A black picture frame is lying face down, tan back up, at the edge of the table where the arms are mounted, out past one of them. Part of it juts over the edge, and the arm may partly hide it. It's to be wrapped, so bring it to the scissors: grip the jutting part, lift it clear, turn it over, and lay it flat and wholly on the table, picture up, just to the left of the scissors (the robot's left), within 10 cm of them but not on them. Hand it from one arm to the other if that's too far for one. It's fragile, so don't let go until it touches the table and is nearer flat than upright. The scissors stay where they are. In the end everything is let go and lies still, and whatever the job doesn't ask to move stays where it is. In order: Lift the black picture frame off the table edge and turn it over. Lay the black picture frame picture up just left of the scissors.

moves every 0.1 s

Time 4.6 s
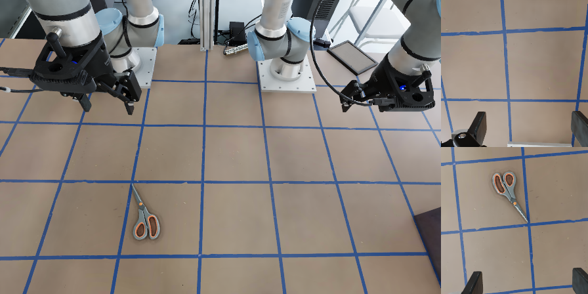C561 R447610332499600492400499504087 L598621350509599513400509501088

L513505508503498501462
L526511517505496503462
L545519531509493505462
L560525543512490508490
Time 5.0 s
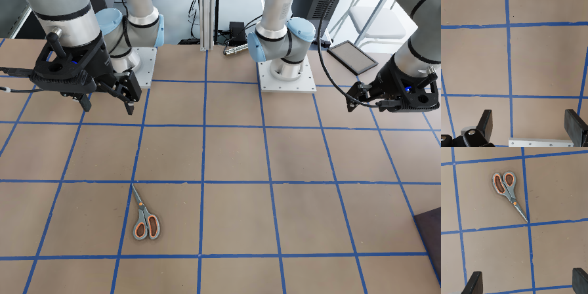C561 R447610332499600492400499504087 L604623353507598517400507499070

L571529556514488511473
L579532566515485514488
L582532575515483517500
L582532581514481520500
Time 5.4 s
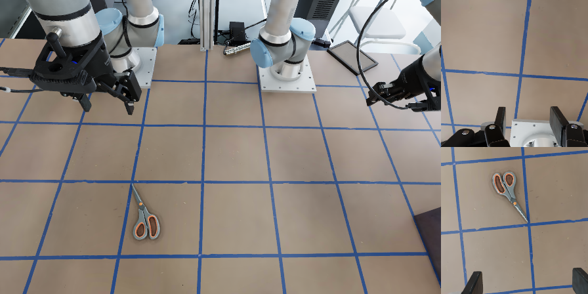C561 R447610332499600492400499504087 L622631368494596529401497487050

L580529586512480522500
L578527590510478524500
L575524593506476526500
L573522595503475527500
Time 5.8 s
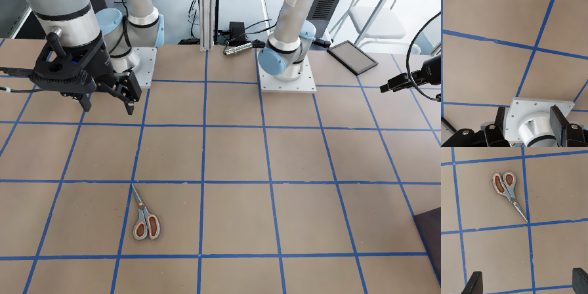C561 R447610332499600492400499504087 L642637389470589534407481469050

L570519598499473528500
L567516600495471528500
L565514602491469527500
L563511603488468526500
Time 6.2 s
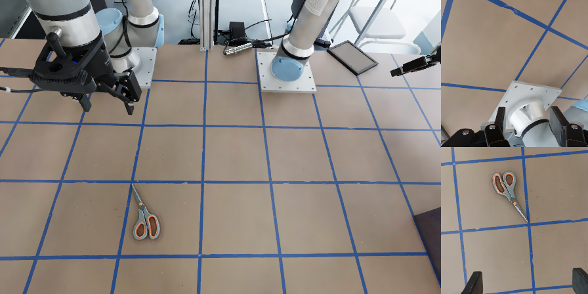C561 R447610332499600492400499504087 L658642413444580522424460450050

L561510604485467523500
L559509606482466521500
L555509608480466517500
L552509610479466515500
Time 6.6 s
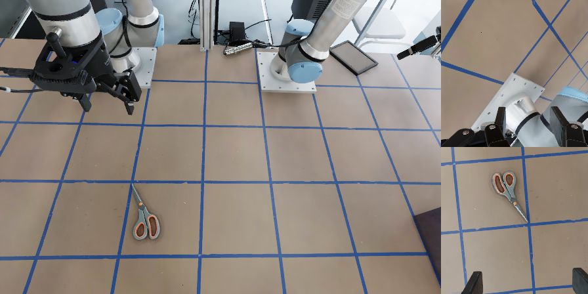C561 R447610332499600492400499504087 L673644438428569494449440439050

L547510612478466511500
L543511614478466508500
L537513616478466505500
L533515617479466503500
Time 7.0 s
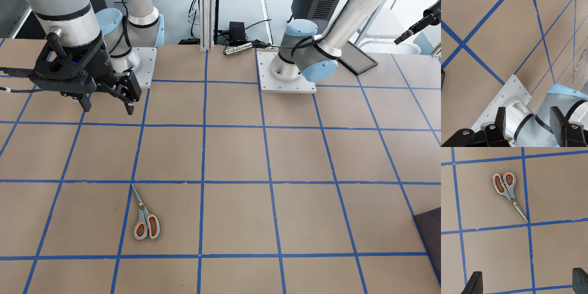C561 R447610332499600492400499504087 L684647465429559461472426439050

L526517619480466501500
L521520620481467499500
L513523620482467497500
L507526620483468495500
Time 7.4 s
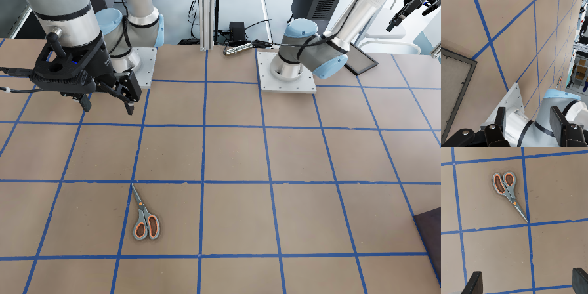C561 R447610332499600492400499504087 L689651493444550434488416447050

L500530620484468493500
L494533619485469492500
L487539615487470491500
L482543612488470491500
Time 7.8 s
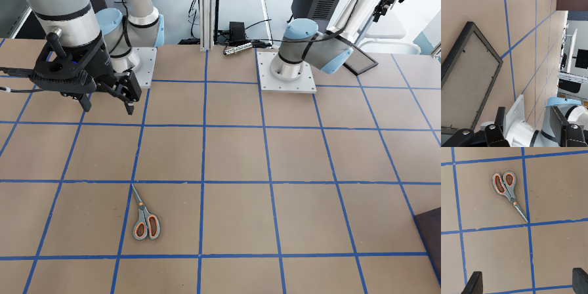C561 R447610332499600492400499504087 L689659521466543417495411456050

L478549599490472491500
L476553587492475491500
L478553561494480493500
L481552539496485495500
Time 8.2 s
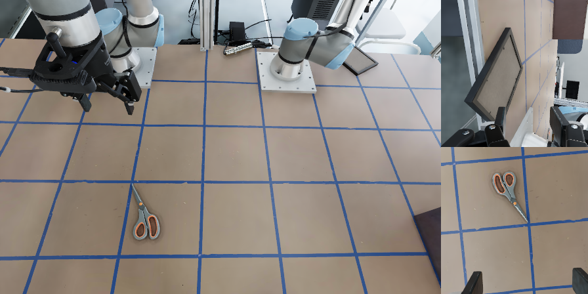C561 R447610332499600492400499504087 L684671542488539409498408461050

L487539521498490497500
L491526509499494498500
L495515504499497499500
L498507501
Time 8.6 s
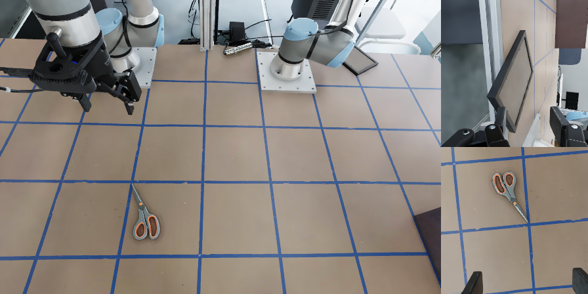C561 R447610332499600492400499504087 L681679546494538407498407463050

L499504501
L500502500
hold
hold
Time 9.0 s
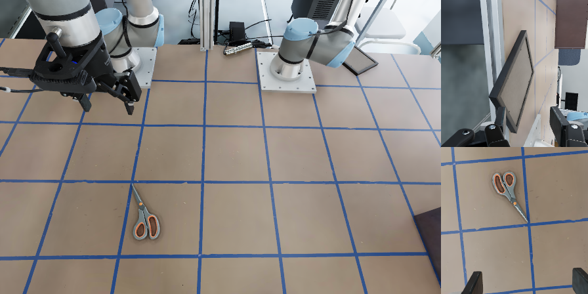C561 R447610332499600492400499504087 L681679546495537407498407463050

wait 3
L498510499494500500500
L496520498488500501500
L494534496481501501500
L491545493475501502500
L490549484473501502500
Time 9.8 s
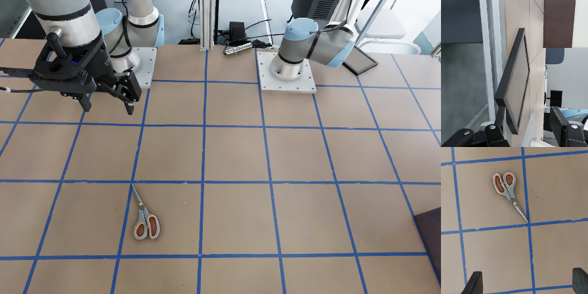C561 R447610332499600492400499504087 L680686545494524403499403476050

L489549475472500502500
L490539463477500501500
L491530453483500501500
L493519447489500501500
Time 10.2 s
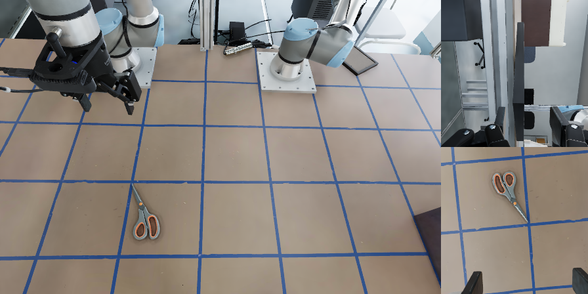C561 R447610332499600492400499504087 L677697537494504400500400496050

L494511445493500500500
L496506450497500500500
L497501457
L498500470
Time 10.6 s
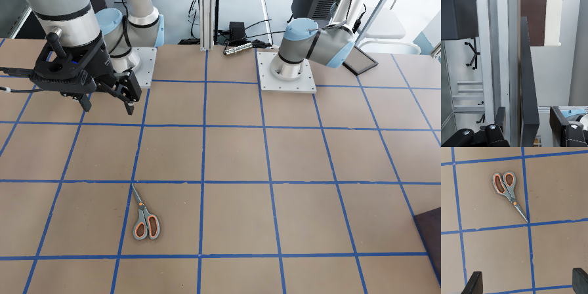C561 R447610332499600492400499504087 L676699525494500400500400500050

L499499481
L500499490
L500499495
L500499498
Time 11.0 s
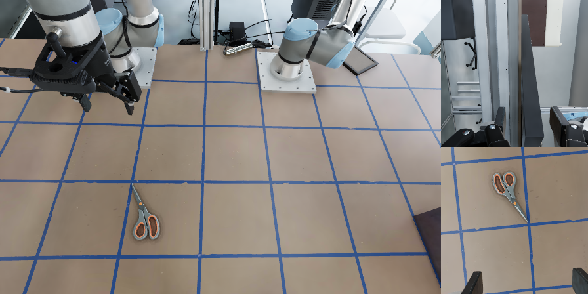C561 R447610332499600492400499504087 L676699521494500400500400500050

hold
hold
hold
hold
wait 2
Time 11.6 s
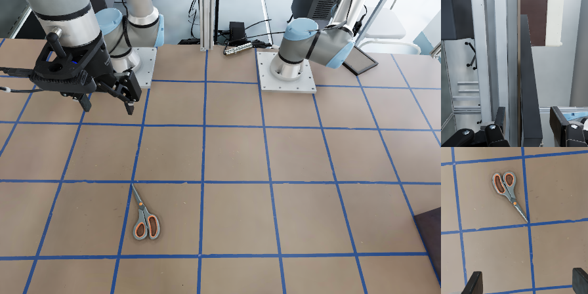C561 R447610332499600492400499504087 L676699521494500400500400500050

L500499501500500500460
L500498500499500500460
L500498500499500500460
hold
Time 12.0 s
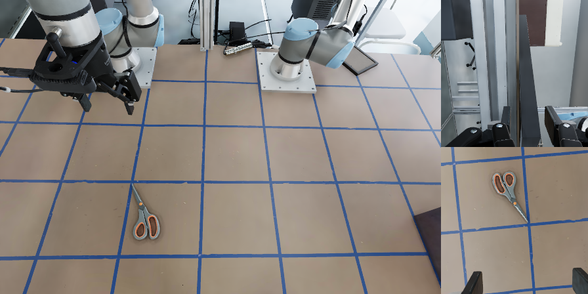C561 R447610332499600492400499504087 L676698521494500400500400500032

L500500499500500500461
L500500499500500500476
L500501499500500500484
L500501499500500500484
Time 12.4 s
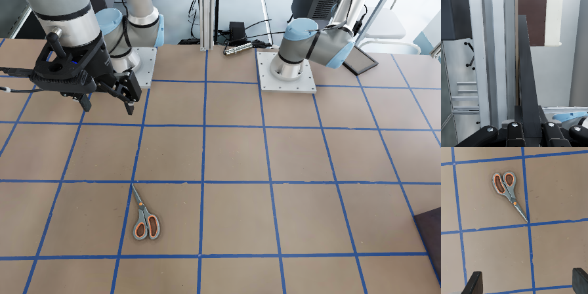C561 R447610332499600492400499504087 L676698521494500400500400500016

R500500500500500500462 L501488502500501500484
R500500500500500500462 L503476505
R500500500500500500462 L507455505502503499490
L510438504503504498490
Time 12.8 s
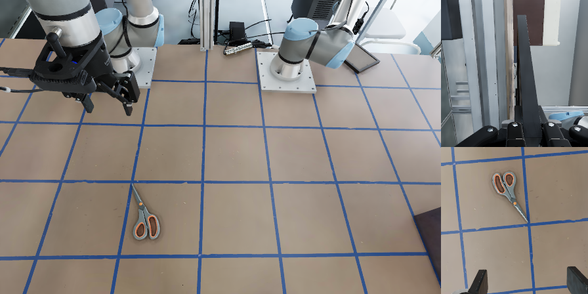C561 R447610332499600492400499504072 L676693522493500400500400500016

R500500500500500500471 L516422493506508495490
R500500500500500500484 L520410482508511493490
L523405465510515490490
L525404451512518488490
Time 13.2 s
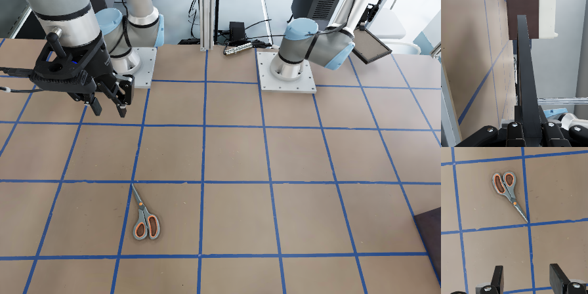C561 R447610332499600492400499504049 L681674518485507401494400494016

L523409435513521486490
L521415424514523484490
L517424413514525482490
L512431405514527481490
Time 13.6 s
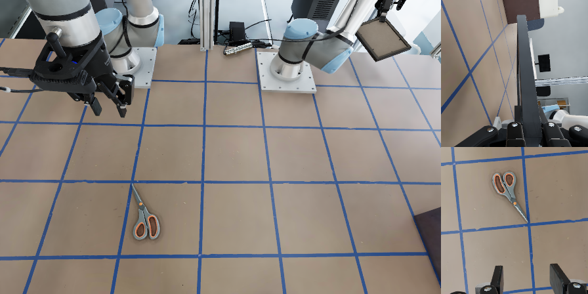C561 R447610332499600492400499504049 L687653502468521407480403485016

L506439399514528480490
L501446395514529479490
L494453392513530478490
L488459390512531477490
